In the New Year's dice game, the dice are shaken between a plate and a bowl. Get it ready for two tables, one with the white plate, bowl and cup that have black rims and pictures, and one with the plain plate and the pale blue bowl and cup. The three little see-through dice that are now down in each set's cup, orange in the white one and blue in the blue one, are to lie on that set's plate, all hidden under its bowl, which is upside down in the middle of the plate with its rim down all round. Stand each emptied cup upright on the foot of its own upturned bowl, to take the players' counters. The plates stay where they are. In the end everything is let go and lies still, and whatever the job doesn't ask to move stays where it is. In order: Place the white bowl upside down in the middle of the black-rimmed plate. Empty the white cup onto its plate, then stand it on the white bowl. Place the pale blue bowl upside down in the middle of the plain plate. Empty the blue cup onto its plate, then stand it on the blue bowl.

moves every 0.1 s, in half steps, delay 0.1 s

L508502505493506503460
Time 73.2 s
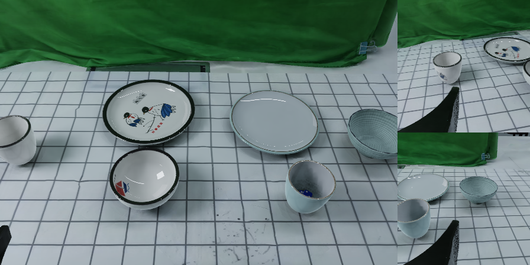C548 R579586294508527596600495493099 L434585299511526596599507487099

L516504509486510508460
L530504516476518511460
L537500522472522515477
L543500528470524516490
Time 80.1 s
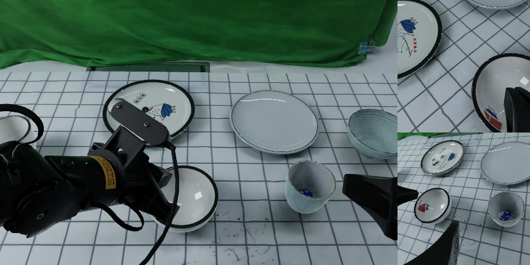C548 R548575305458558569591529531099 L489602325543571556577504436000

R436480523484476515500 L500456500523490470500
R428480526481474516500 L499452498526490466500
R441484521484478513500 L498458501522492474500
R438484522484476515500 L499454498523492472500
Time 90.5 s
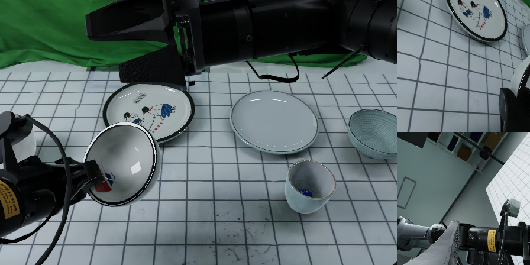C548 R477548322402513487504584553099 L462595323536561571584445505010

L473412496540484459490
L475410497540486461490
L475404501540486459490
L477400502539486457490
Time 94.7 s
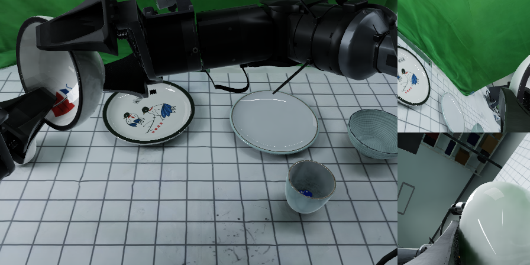C548 R464552324401511489504586551099 L455563327541505591547413484010

R502490493484486519500
R505490496491492514500
R506492498497496508500
R506494498
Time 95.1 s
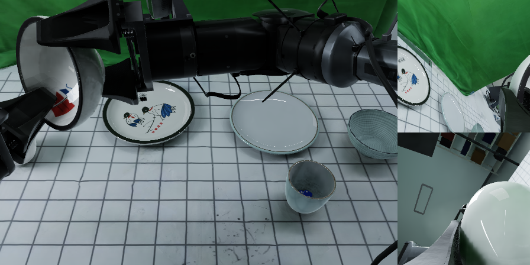C548 R463552323401502484494590544099 L455563327541505591547413484010

R506498498
R507498497500498500460
R507498497498498501460
R506498498498498501460
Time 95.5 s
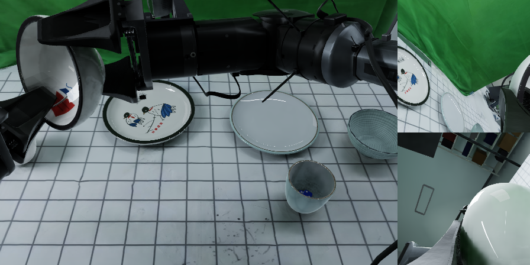C548 R464551324401501484494590544096 L455562327541505591547413483010

R506498498498498501460
R505498496500498500460
R506498498
R504500499
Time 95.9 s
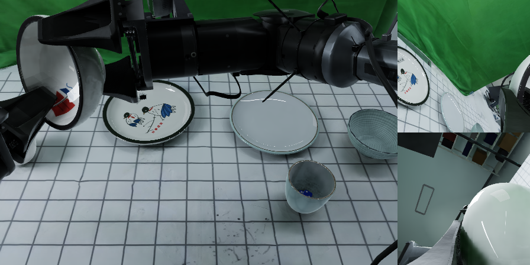C548 R464551324401501484493590544096 L455562327541505591547413483010

R503498497
hold
hold
L498502501500500500522
L498502501500500500522
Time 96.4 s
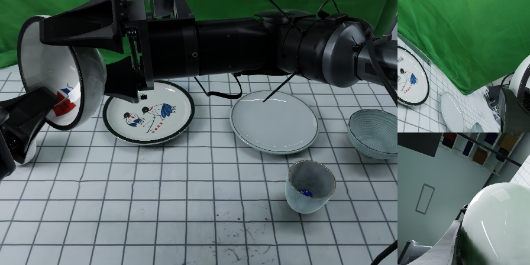C548 R464551323401501483493590544096 L456562327541504591547413483013

L500502500500500500516
R496494500 L500506500
R494492500 L500508500
R494492500 L500506500
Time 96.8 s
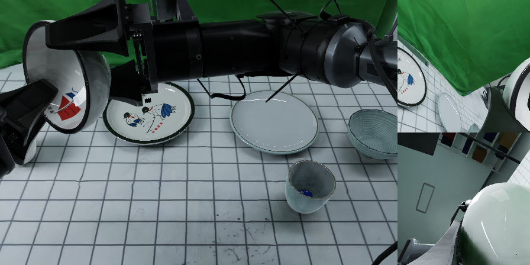C548 R465553323402502482494590543096 L456562327541503591546413482031

R496492500 L500506500
R496494501 L491506476
R497494503 L484504453
R499494503 L467516442495496504540
R499494503 L454534443491492505540
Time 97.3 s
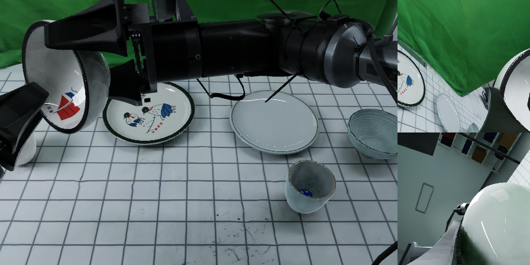C548 R465552323402502482494590543096 L454560322541501591546414480038

L441548465492480514540
L435560487493472520533
R511504513507502495490 L430562508492466529520
R524508523512506487490 L428558519491464531507
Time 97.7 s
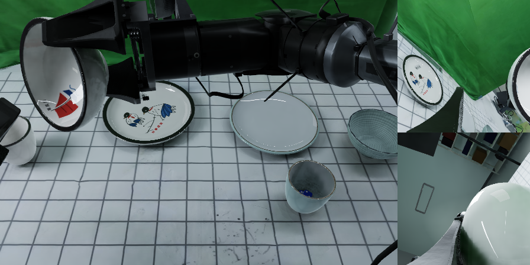C548 R464552323402501483494590544096 L445565316532504595555418485094

R540516536522510479490 L435558532488466535500
R553524548526512473490 L442562538484468536500
R560526554528512468490 L451560540482472537500
R560528556530512467490 L457556543482476537500
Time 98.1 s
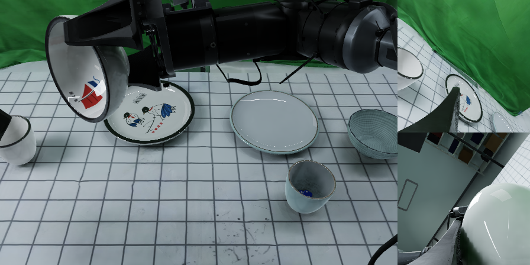C548 R470553329402513487504584554096 L435573321512514598571430501098

R562528555529512465490 L462550545482476537500
R562528553529512465490 L466546545484478536500
R564528554529514465490 L469544547484476536500
R565526556530514467490 L471544546482476537500
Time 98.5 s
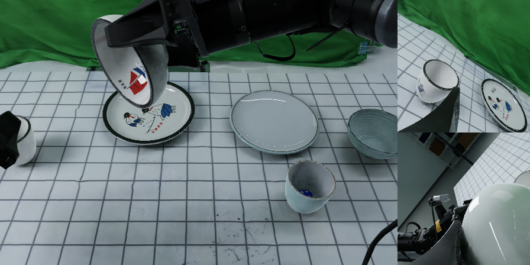C548 R480557337405531496520571567096 L429582329496524597583447516098

R566526560529516465490 L474542544482476537500
R567524562531516464490 L474544542480476538500
R566522560531514464490 L477542539480478538500
R570522563531516464490 L478542538480478538500
